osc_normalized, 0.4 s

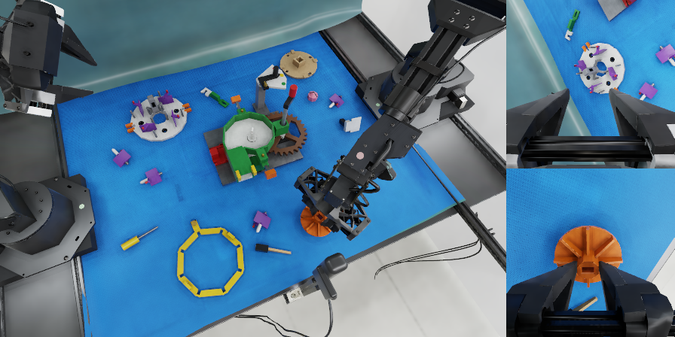R -215 -87 55, 0 0 -100, -95 -32 0, 21. L 88 243 298, 22 -54 -81, -72 47 -51, 40. Camera -331 135 646, 42 -20 -89, -39 -92 2

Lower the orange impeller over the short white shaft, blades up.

[0.163, 0.097, 0.196, -0.002, -0.002, -0.165, 1.00, 0.000, 0.000, 0.000, 0.000, 0.000, 0.000, -0.26]
